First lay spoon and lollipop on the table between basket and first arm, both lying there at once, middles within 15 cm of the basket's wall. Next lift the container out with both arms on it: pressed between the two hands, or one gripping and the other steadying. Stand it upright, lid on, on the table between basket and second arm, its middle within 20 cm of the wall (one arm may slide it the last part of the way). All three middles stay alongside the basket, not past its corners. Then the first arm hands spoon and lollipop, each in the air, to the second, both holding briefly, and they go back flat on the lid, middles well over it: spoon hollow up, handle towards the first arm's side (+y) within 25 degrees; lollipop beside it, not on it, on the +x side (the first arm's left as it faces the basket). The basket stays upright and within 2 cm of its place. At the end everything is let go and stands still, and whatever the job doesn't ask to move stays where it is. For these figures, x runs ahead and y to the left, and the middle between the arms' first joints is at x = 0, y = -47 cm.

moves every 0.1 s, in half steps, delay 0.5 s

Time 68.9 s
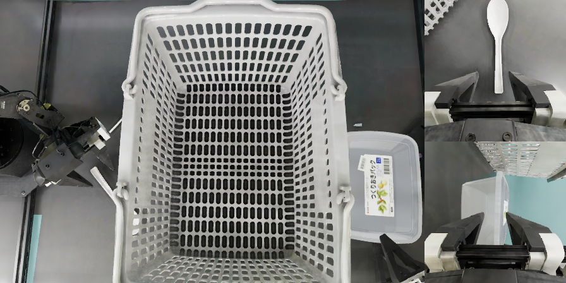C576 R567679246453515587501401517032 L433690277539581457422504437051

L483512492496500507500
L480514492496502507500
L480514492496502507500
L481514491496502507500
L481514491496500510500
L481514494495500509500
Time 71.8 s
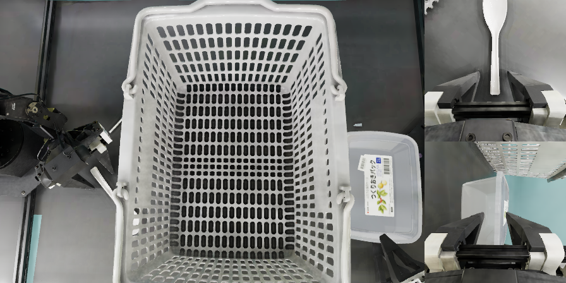C576 R567679246453515587501401517032 L431696277537582456423500436046

hold
L491506495
L486508495497500506500
L479510494496502507500
L474512493495500509500
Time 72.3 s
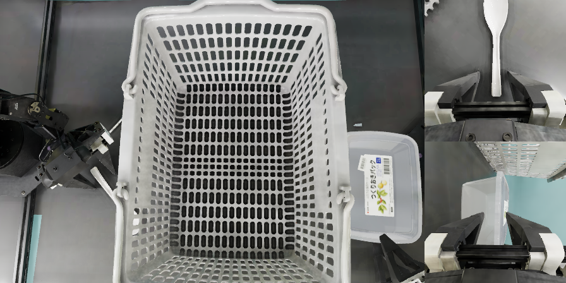C576 R567679246453515587501401517032 L433696277538582457423502437046

L473514491493500510500
L473514491495500509460
L476512491495500509460
L477512492496500507468
L478512491496500507488
L477512490495500509489
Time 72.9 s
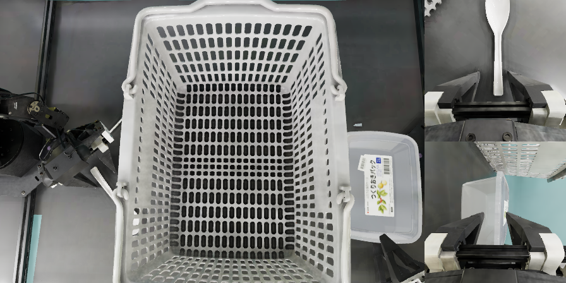C576 R567679246453515587501401517032 L433696277538582457423502437046

L478512491496500507489
L478512491496500507489
L478512491496500507490
L478512491496500507490
L478510491496502507490
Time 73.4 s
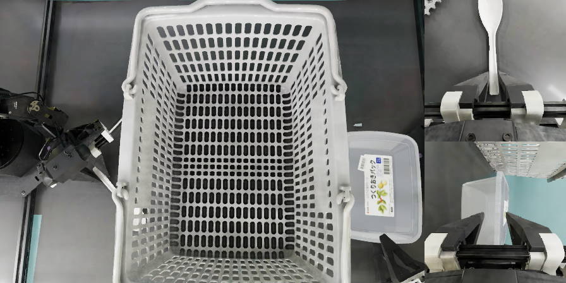C576 R567679246453515587501401517032 L432696277538582456423502436012

L477512490496502507490
L477512490496502507490
L478512491495500509490
L478512491495500509490
L477512492495500509490
L480510492496500507490
L478510491496500507490
L478512491496500507490
L480512492496500507490
L478512491496500507490
L478512491496500507490
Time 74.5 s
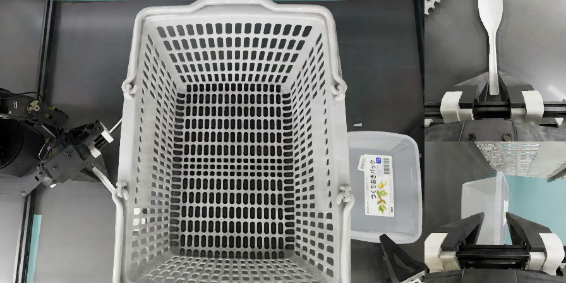C576 R567679246453515587501401517032 L432696277538582456423501437012

L478512491496500507490
L478512491496500507490
L478510491496500507490
L478512491496502507490
L480510490496502507490
L478512491496500507490
L477512490496500507490
L478512491496500507490
L478512491496502507490
L478512491496500507490
L477512490496502507490
R507498487 L481482485493500505490
R515496475 L482452481490500502490
R517496470 L485444481490502499490
R517476461490498499500 L488422478488506495490
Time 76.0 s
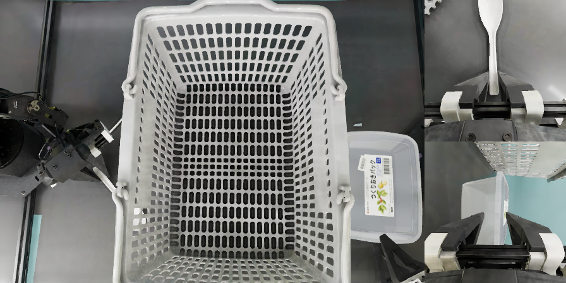C576 R567679246453515587501401517032 L432696277538582456423502437012

R518454451480496501500 L488400472485504489490
R506428462465494503500 L478384471487504488490
R496412475458494502500 L471384473490504488490
R480402495453496500500 L472382474493502490490
R470400503450496501500 L478380477495500490490
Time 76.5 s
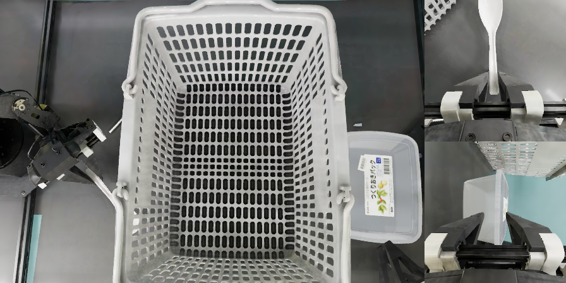C576 R569678242453515587501402517032 L431686275540578453423500436012

R462396517452496502506 L489378479495498490490
R456394527453496500506 L502376480494498492490
R452394537455496502508 L526380489494490495490
R450394546453498503505 L544384497494484500490
R446396553454498506506 L572400507495476506490
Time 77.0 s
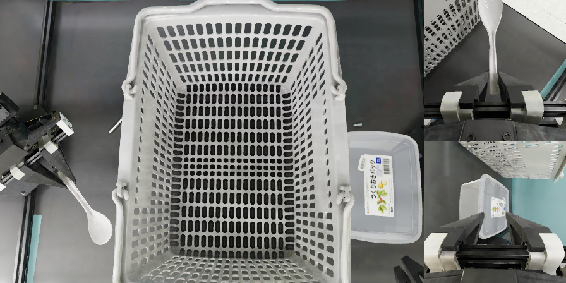C576 R569661236449538577500410544032 L427659270549570448425505435012

R443398556452498508500 L596418517495470512490
R446412553458498510506 L600444519499472513490
R450428546464498510505 L594462516500476511490
R449436540468498511500 L588472513502478510490
R464456524478498507500 L563484509502486507490
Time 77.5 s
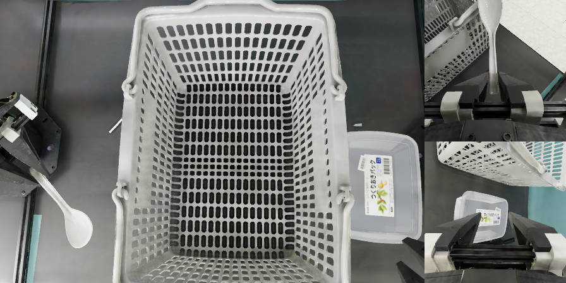C576 R560639245448561559498430571043 L432632269558566452433506426012

R460460526479498508500 L563490506502486507490
R453456527476498508500 L572488507500484508490
R441448538471500511500 L587484506502480510490
R454462526478500509500 L561492502502488507490
R453462525479500511506 L562492500502486507490
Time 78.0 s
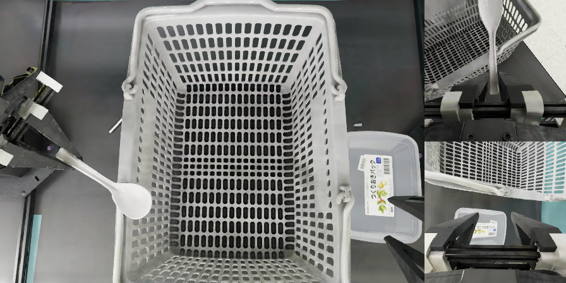C576 R551624256444571543501450586049 L450622273562570464449502414012

R444460525478498512506 L572490504502482507490
R432452538474500514500 L587488506503478508490
R449462529481500512500 L562492503503486506490
R449464526479500511500 L562496503503486506490
R444462525476498511500 L571496506502482507490
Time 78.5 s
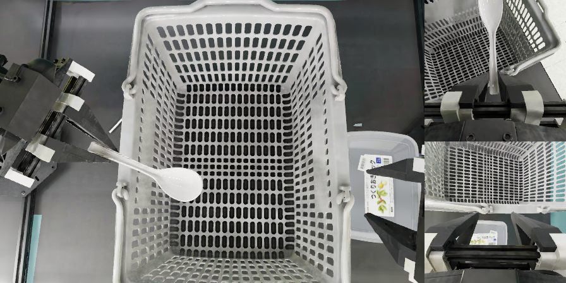C576 R543617262441575531502463593052 L463619275563573473460500408012

R435460535475500512500 L578496507503480508490
R446470529481500512500 L561498505503484506490
R453476522482500511500 L550502502503486506490
R458476516485498511500 L543500501503488503490
R457476517486500509500 L543502501503490503490
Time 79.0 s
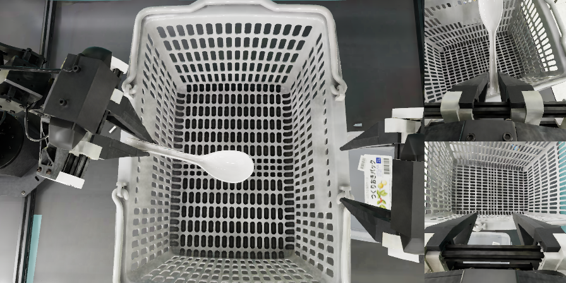C576 R532611269437575519504479598055 L478616277562576483475498403012

R462478517489500509500 L535500500503492503490
R468480511490500507500 L528502502503492503490
R472482510492500509500 L523502499501494501490
R472482510493500507500 L521502501501494501490
R474484511493498507500 L521502498
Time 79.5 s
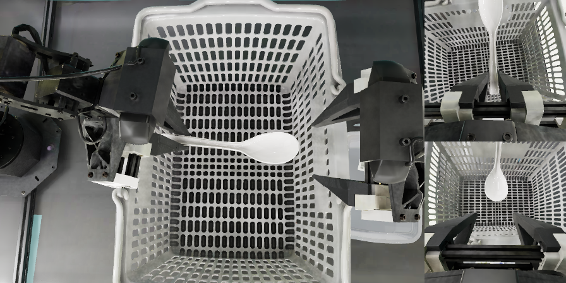C576 R524607275433574510506492599055 L489615278561578491487499401012

R474484511493498507500 L521504498501496501490
R476484511493500507500 L520500499
R479484505496500507500 L513502498
R485488502 L507502495
R486488501 L504502496
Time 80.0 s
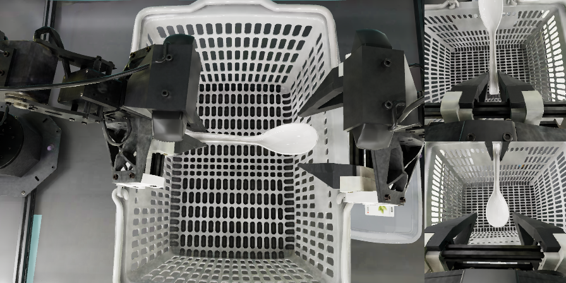C576 R520605277432573507507497600055 L493615279561579495493499400012

R486488501 L504502496
R486488501 L504502496
R489488500 L504504496
R487488502 L504502498
R489490500 L503502497
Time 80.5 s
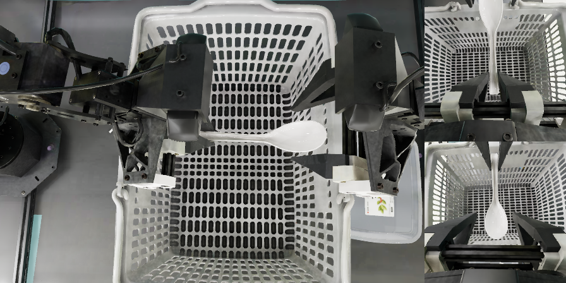C576 R519604278431572505507500600055 L495615279561579496495500400012

R489488500 L503502497
R487488502 L504502496
R487488502500498506500 L503500497
R489488500 L504502496
R487488502 L503502497
R487488502 L504502498
R487488502 L503502497
R489488503 L504502496
R489488503 L503502497
R489488503 L503502497
R487488502 L506502497
R487488502 L503502497
R490492502 L504504496
R493492502 L504502496
R492494500 L504504496
R492492500 L503502494
R492494500 L503502497
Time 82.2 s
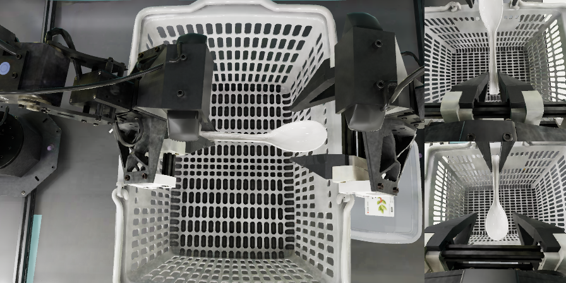C576 R518604278431572504507500600055 L495615279561579496495500400012

R473510503 L504502496
R459526503 L503502497
R462524503 L503502494
R466530504501498501496 L504500496
R468530503 L503502497
R468530503 L504502496
R476520505 L504502496
R480518504 L504500496
R482516502 L504500496
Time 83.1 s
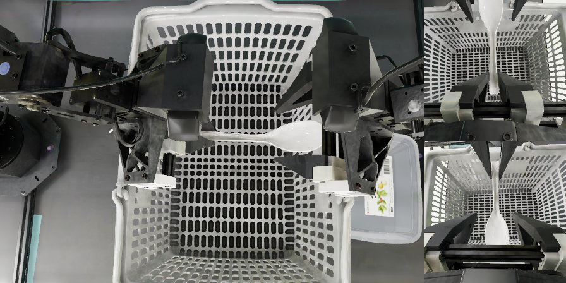C576 R513607279429571504506500600054 L495615279561579496495500400012

R480518504 L504502496
R483516504500498500500 L504500496
R485516505500498500494 L503502497
R483516504500498500494 L504502496
R486514503 L504502496
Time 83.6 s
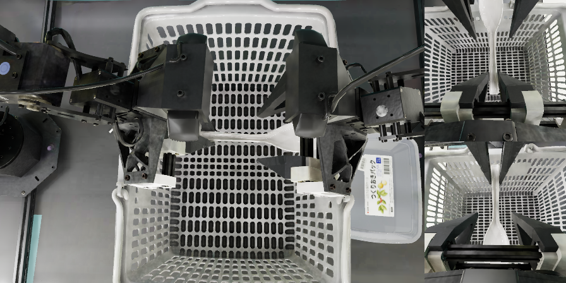C576 R509611279429570504506500600052 L495615279561579496495500400012

R487510502500498500460 L504502496
R493506502500500500460 L504502496
R494506503500500500469 L504502496
R496504502500500500489 L504502496
R496504502500500500493
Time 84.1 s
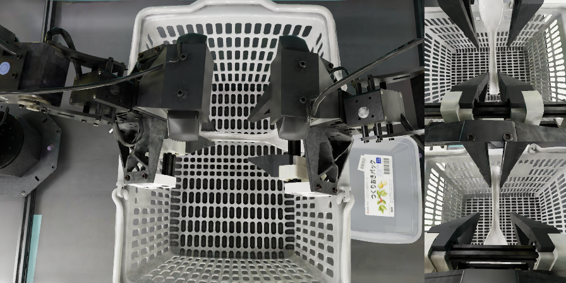C576 R506613279429571503504500600046 L495615279561579496495500400012

R496504502501500501493 L503502497
R494502503501500501493
R494502503
R494502500
R494500503 L503502497
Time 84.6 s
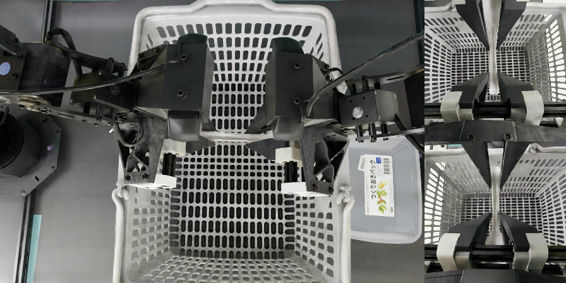C576 R506614279430571503504500600009 L496615279560580497495500400012

R494502503
R493500502
R494502500
R494500503
R494500500
R493500502
R494502503
R494500500
R494500503
R494500503 L500500497500498500521
R493500502 L500498497500498500521
R494500503 L501500499500500500517
R494500503 L499498504
R494500503 L497498506
R494500503 L498500509
R494500503 L498500509
R496500502 L498500509
R494502500 L496500507
R496500502 L475476510
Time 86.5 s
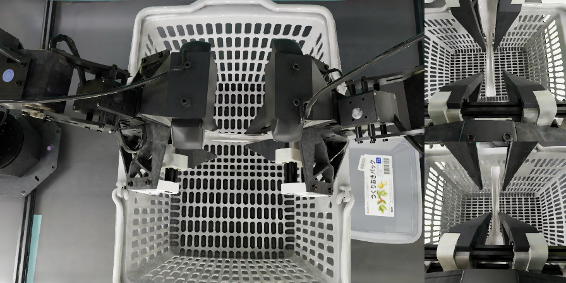C576 R506614279430571503504500600009 L496615278561579496494500400032

R494502503 L455456510500496500500
R494502503 L445442512
R522498496 L431456516500490497500
R548498490 L420478522498486496500
R567492483500502503493 L409496522500482497500
R552492482 L433506520500488500500
R556498484 L439520520501488501505
R566502487 L432534524500486503505
R580502487500500500493 L420538527500484503500
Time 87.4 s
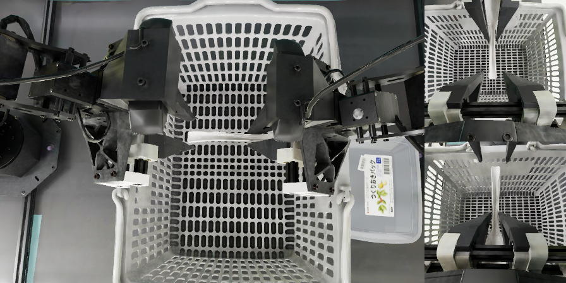C576 R509615279430572504505500600009 L486607280562578499499499400032

R558502488 L440530518502490504500
R559506492 L444536519502490504500
R566514493500502500493 L439550525500486506500
R579516491 L429556530500484506500
R558514491 L447546522502488504500
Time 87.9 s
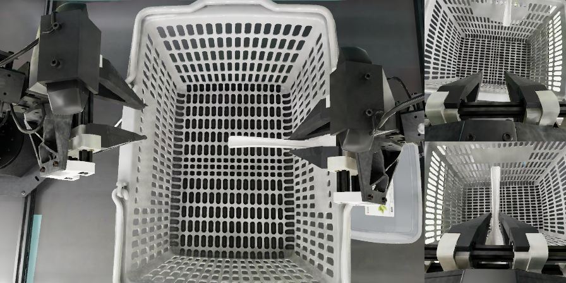C576 R523614276430571505506500600009 L471609284564577504510498400036

R556516492 L454552520503488506500
R563522493 L453564525503486506500
R575526490 L446576529502484507500
R553522492 L460560523503488506500
R552524494501494499493 L464566524505488507500
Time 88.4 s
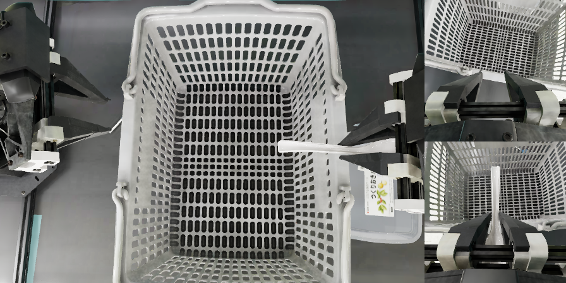C576 R538615275430571505507501600009 L459615288563577509519496402036

R559528495500494500493 L466578525505488507500
R572530490499494499493 L460590529502484507500
R551526489501494499493 L471568522503488506500
R541530491501492499493 L475570524505488507506
R539538496500494497493 L477582525505486507506
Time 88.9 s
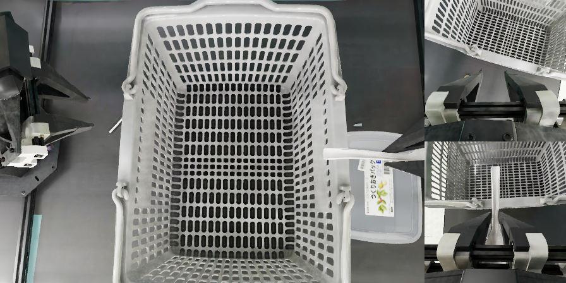C576 R552618274429571504507501600009 L450625292562577514528496404036

R546544491500492497493 L473596529505484507500
R534536490503492497493 L478574521505488507500
R521548486506492497493 L482574522505488507500
R514568485505496494493 L481584526505486507500
R516582482505496494493 L480594531505484507500
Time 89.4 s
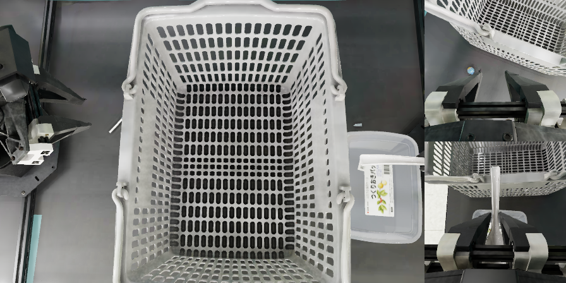C576 R565623273429571499504506600009 L444638296560577520537495407042

R511560483506496497493 L483574525505488507500
R499560480507498501493 L484574529506486508500
R491570481509500502493 L484584532506482511500
R486584476510500501493 L483596536505480513500
R491564481510500501493 L483578530506484511500
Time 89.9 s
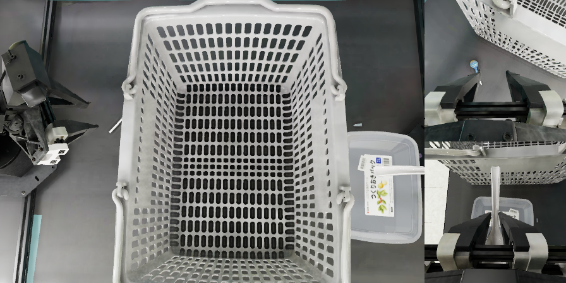C576 R572635271432573495501507600009 L441652299558577525546494411042

R489566485509498502493 L481578529505484513505
R489576485510498504493 L479588529505484515505
R488586484510498504493 L477598531504480517500
R490564488510496504493 L477576528503486514500
R494556492510494501493 L475574524503490514500
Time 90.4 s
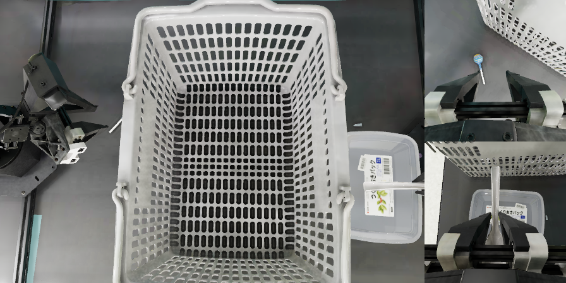C576 R571648267432573497502506600009 L440666303554578531556494417042

R496550496508496500493 L473576521502490513500
R497550497508496500493 L471580520502490515500
R499544499507496501493 L472570518503492514500
R499534501507498501493 L474550517503496511500
R499532501508496500493 L475532515505498510500
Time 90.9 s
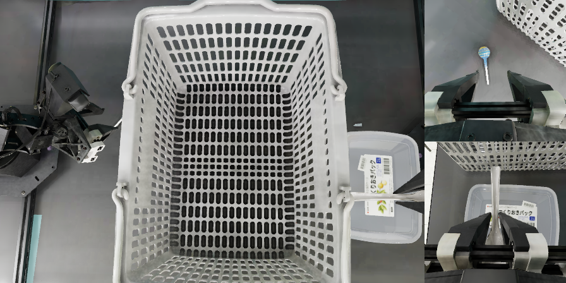C576 R570661264430572498502504600009 L439680306547581535564496423046

R499532501507496501493 L475520515505498510500
R500532503506498500493 L475516515505496510500
R502528504506498500493 L476514514506496508500
R501522501507496498493 L477514517506496508500
R500522503508496500493 L478514515505498507500
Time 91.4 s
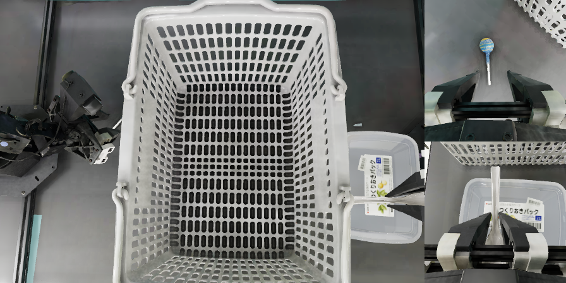C576 R570669264430571499501503600009 L438690307543583535567496426046

R499522501506498500493 L479514514505498507500
R500526503506498500493 L476514514505498507500
R500522506506498500493 L476514514505498510500
R500514506508498500493 L476514514505498510500
R500510506508498500493 L476514514505496507500
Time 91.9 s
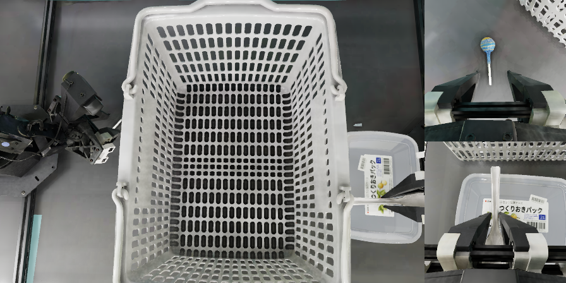C576 R570673264430572499501503600009 L438690307543583536568497426046

R499508504506498500493 L478512515505496507500
R500508503 L475514515503496508500
R500508506 L479512514505498507500
R500508506506498500493 L479514514505498507500
R500506506 L476514514505498507500
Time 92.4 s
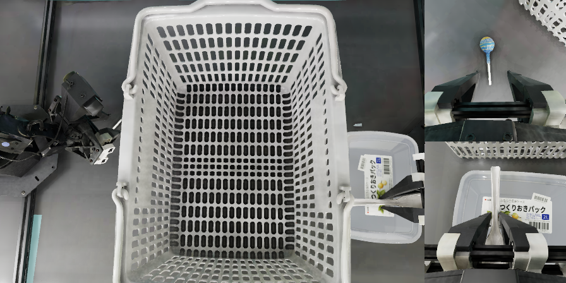C576 R570675264430571499500502600009 L438690307543583535567497426046

R500508506506500500493 L476514514505496507500
R500508506506500500493 L476512514503496508500
R500508506506500500493 L475514515505498510500
R500506503506498500493 L476514514505498510500
R500508506507498498493 L476514514505496507500
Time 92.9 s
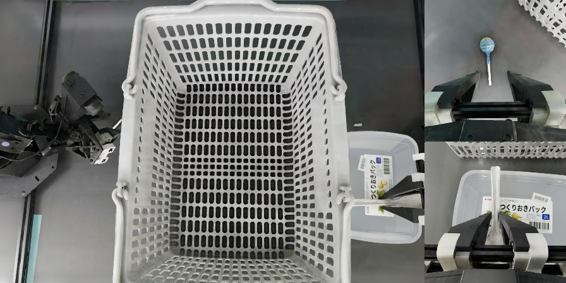C576 R570675264430571498500503600009 L438690307543583535567497426046

R502508504507498498493 L478512515505496507500
R502508504507498498493 L478512515505496507500
R500508503506498500493 L476514514505496507500
R500506503506498500493 L479512514505498507500
R499506504507498501493 L476512514506498508500
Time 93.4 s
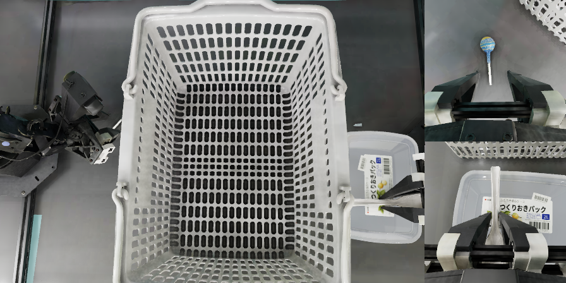C576 R570675264430571498500503600009 L438690307543583535567497426046

R500508506506498500493 L478512512506498508500
R500508503506498500493 L478512512505498507500
R500508506506500500493 L478512512505498507500
R500506503506498500493 L478514512503498508500
R500508503506498500493 L478512512505498507500
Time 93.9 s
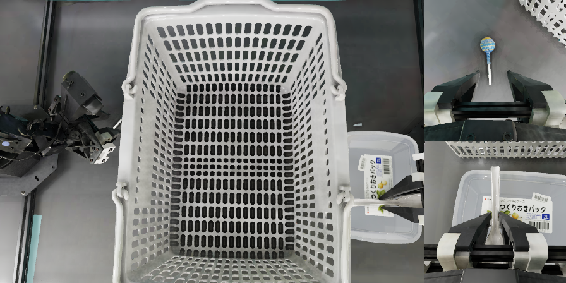C576 R570675264430571498500503600009 L438690307543583535568496426046

R502508504506498500493 L478512512505498507500
R502508504507498498493 L476514514506498508500
R500506503506498500493 L478514512505498507500
R500508503506498500493 L475518515505496510500
R502508504507498498493 L472524518506496511500
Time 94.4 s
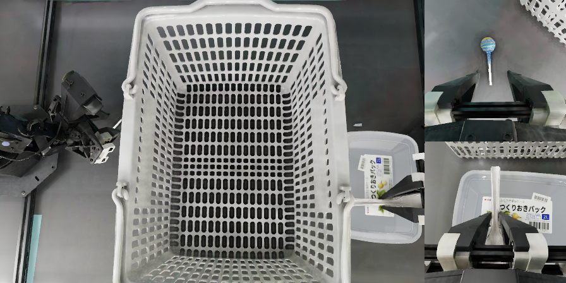C576 R570675264430571498500503600009 L438690307543583535568497426046

R500506503506498500493 L472524518506496511500
R502508504506498500493 L472524518506494511500
R500506503506498500493 L473526521506494511500
R500506503506498500493 L474522519507494510500
R500506503506498500493 L472524518507496510500
R500508503506498500493 L475526515506496511500
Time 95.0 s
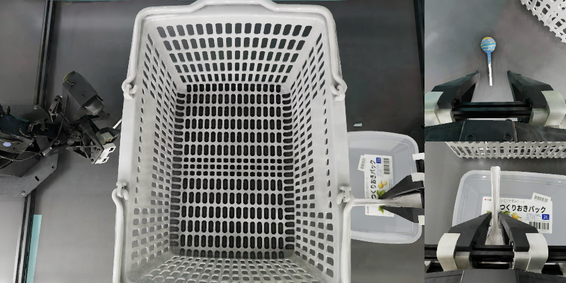C576 R570675264430571498500503600009 L438691308542583536568498426046

R502508504507498498493 L475526515506496511500
R500506506506500500493 L475522512506498508500
R502508504506498500493 L478518512505498507500
R500508503506498500493 L478518512505500507500
R500506503506498500493 L475520512506500508500
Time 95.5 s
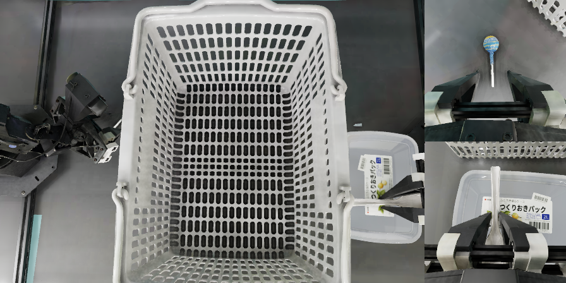C576 R570675264430571498500503600009 L437694309539584538570500428046

R500506503506498500493 L474520514506498508500
R502508504506498500493 L474518514506498508500
R500506503 L500500500500500500500
R500506503506498500493
R500506503506498500493 L494500503
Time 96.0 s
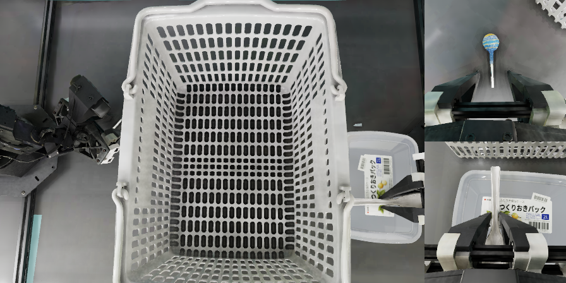C576 R570675264430571499501503600009 L438696309539584538570500428046

R502508504506498500493 L490502507
R500506503 L485504513506498505500
R500506503506498500493 L478508518507498507500
R500506503506498500493 L475508521509496508500
R500506503506498500493 L473510524507496510500
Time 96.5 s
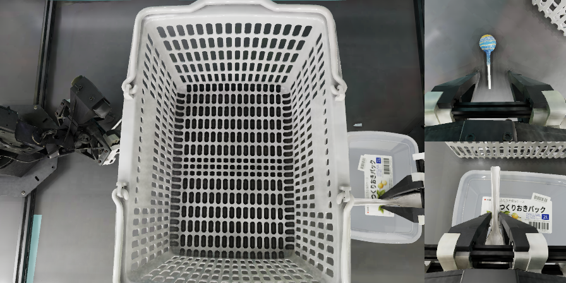C576 R570675264430571498501503600009 L439696308540584537569498428047

R500508503506498500493 L471512522507496510500
R500506503 L472512518506496508460
R500506503506498500493 L474512517506496508460
R500508503506498500493 L475510515506496508467
R502508504506498500493 L475510515506496508486
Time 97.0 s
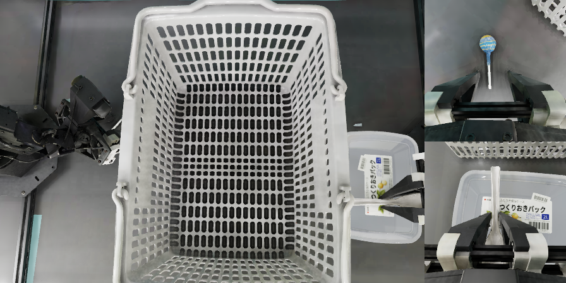C576 R570675264430571498501503600009 L439696308540583538569499428047

R500508506507498498493 L475510515505498507500
R502508504506498500493 L476510514505498507500
R502508504 L476510514505498507500
R500506506506500500493 L475510515506498508497
R500506503506498500493 L478510515505498507497
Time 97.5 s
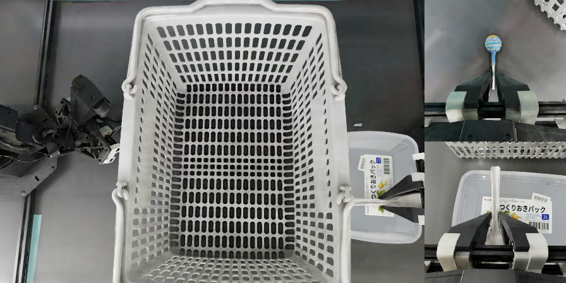C576 R570675264430571498500503600009 L438696309539584539570500429004

R500506503 L476510514505496507497
R500508506507498498493 L476510514505496507497
R500506503 L476510514505498507497
R500508503 L475510515505496507497
R500508503 L476510514505496507497
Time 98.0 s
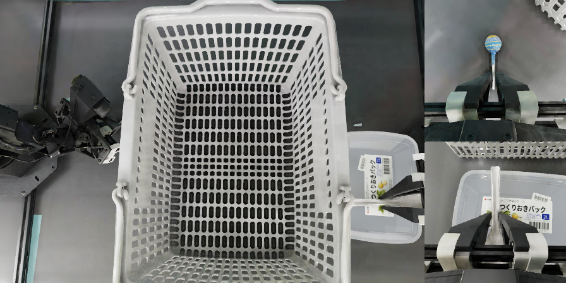C576 R570675264430571498500502600009 L438696309539584539570500428004

R500506503 L476510514505498507497
R500506503 L476510514505498507497
R500506503 L476510514505496507497
R500506503 L475510515505496507497
R500506503 L476510514505498507497
R500506503 L476510514505498507497
R500506503 L476510514505496507497
R500508506 L476510514505496507497
R500506503 L476510514505496507497
R500506503 L476510514505498507497
R500506503 L475510515505498507497
R500506503 L476510514505498507497
R500506503 L476510514505496507497
R500506503 L475510515505496507497
R500506503 L476510514505496507497
R500506506 L476510514505498507497
R500506503 L476510514505496507497
R500506503 L476510514505496507497
R500504503 L475510515505496507497
R501504501 L476510514505498507497
R501506501 L476510514505498507497
R502506504503502500539 L477480517507498504497
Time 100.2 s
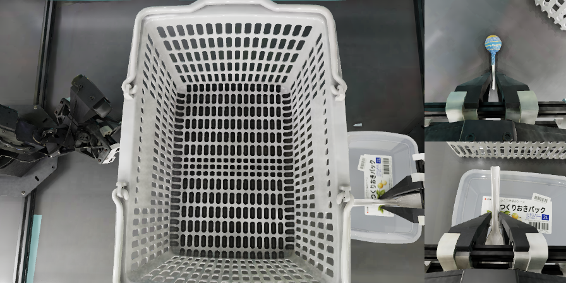C576 R570675264430571499499501600009 L438696309539584539570500428004

R502506504503500500539 L480450519509500502497
R502504504501500499530 L482452519509498502497
R502506504501502499510 L486446515507500498497
R502506504 L486438515508504497497
R502506504 L491438513510506495497
R503506506 L489436512508506497497
R502506504 L488430508508508497497
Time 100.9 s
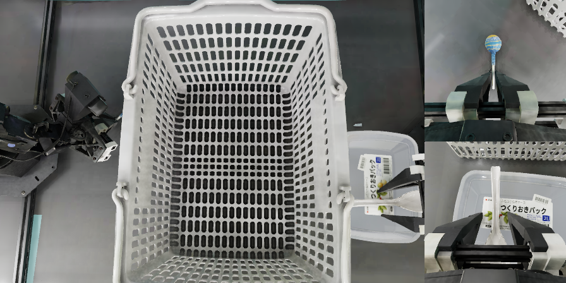C576 R569675264429571499499501600045 L437689310541582540568502427004

R502506504 L486430506506510497497
R503494503 L487428502506510497497
R504482504 L490426502504510498497
R506472503 L490422502503508497497
R504474496 L492452503
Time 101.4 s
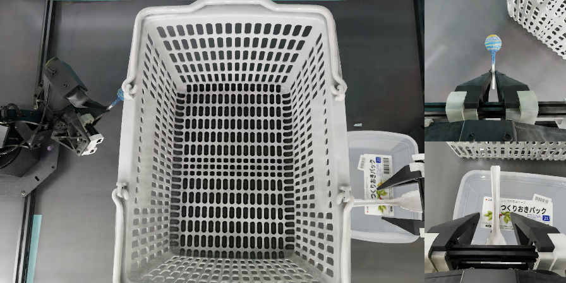C576 R569675264429571499499501600046 L437674311548578541563503422004

R497446494 L496436502503506497497
R493416496499500499500 L497410500504510498497
R480390504 L504384496503514497497
R468384511497506497500 L510382495503512497497
R458380519496508499500 L531388490503516500497
